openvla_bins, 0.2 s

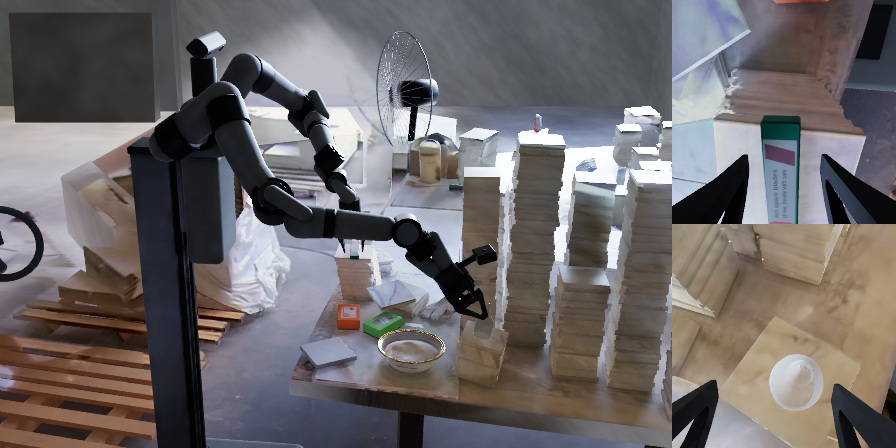R 310 181 1629, 65 65 39, 15 39 -91, 69. L 46 63 1983, 9 95 29, -99 7 9, 45. Camera 881, 0 -94 -34

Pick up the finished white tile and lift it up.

100 112 125 135 125 126 197 128 110 126 128 128 128 129
